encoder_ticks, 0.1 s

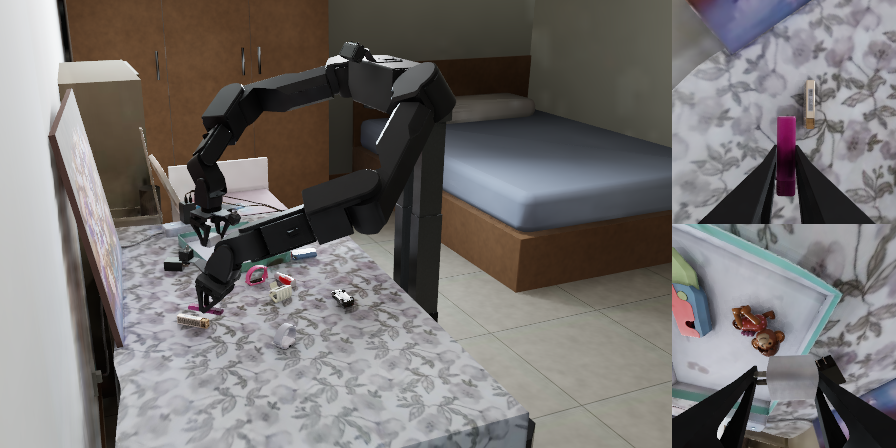R joints -72 28 104 -71 -30 59 39, 562 -178 81, 2 -7 -100, 88 48 -2, 59. L joints 55 -35 -74 57 61 -20 -43, 677 227 80, 32 -31 -90, -68 -74 1, 19. Torso joints 40. Base. Camera 972 1664 803, -37 -86 -34, -92 39 0
1233,2362,3226,1241,1707,2723,2486,59,2669,1653,1210,2696,2745,1824,1560,19,40,0,0,2048

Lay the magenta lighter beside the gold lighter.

1212,2352,3235,1351,1893,2771,2266,18,2681,1730,1185,2519,2715,1736,1631,0,40,0,0,2047
